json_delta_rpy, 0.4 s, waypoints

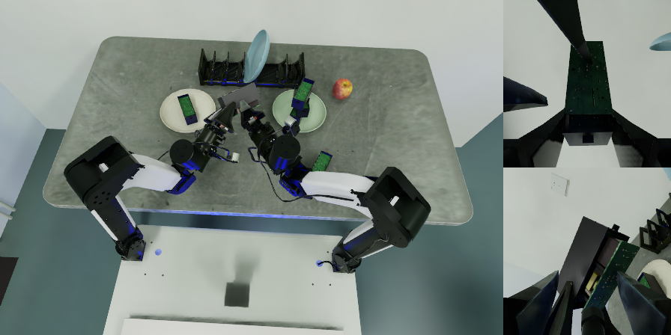R 329 -1 267, 85 52 8, 25 -26 -93, 58. L 340 45 264, 84 -45 30, 50 41 -77, 40. Camera -187 -29 920, 47 1 -89, 5 -100 2

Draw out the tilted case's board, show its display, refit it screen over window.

{"right": {"position": {"x": 0.2, "y": 0.4, "z": 1.7}, "rotation": {"roll": 0.2, "pitch": -0.1, "yaw": -0.2}, "grip": 0.67}, "left": {"position": {"x": 0.3, "y": -0.6, "z": -2.6}, "rotation": {"roll": -40.0, "pitch": 14.8, "yaw": -19.9}, "grip": 0.00}}
